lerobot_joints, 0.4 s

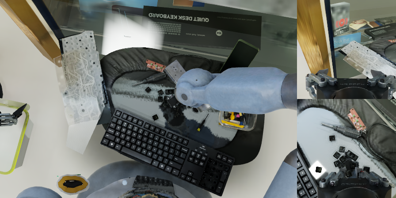R joints 45 72 -109 107 132 -27 27, 387 -34 44, 10 11 -99, 73 -68 0, 23. L joints 99 -70 -88 -114 -11 28 70, 290 452 156, 75 -30 -59, -37 -93 1, 103. Camera 121 12 1233, 20 3 -98, 17 -99 0
{"right_j1.pos": 45.5, "right_j2.pos": 72.4, "right_j3.pos": -108.8, "right_j4.pos": 107.0, "right_j5.pos": 131.6, "right_j6.pos": -26.6, "right_j7.pos": 27.4, "right_grip.pos": 23, "left_j1.pos": 98.6, "left_j2.pos": -69.6, "left_j3.pos": -88.3, "left_j4.pos": -114.3, "left_j5.pos": -10.6, "left_j6.pos": 27.8, "left_j7.pos": 69.8, "left_grip.pos": 100}

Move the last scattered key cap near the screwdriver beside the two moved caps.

{"right_j1.pos": 43.7, "right_j2.pos": 78.9, "right_j3.pos": -105.5, "right_j4.pos": 101.4, "right_j5.pos": 134.6, "right_j6.pos": -28.6, "right_j7.pos": 27.9, "right_grip.pos": 23, "left_j1.pos": 98.6, "left_j2.pos": -69.6, "left_j3.pos": -88.3, "left_j4.pos": -114.3, "left_j5.pos": -10.6, "left_j6.pos": 27.8, "left_j7.pos": 69.8, "left_grip.pos": 100}
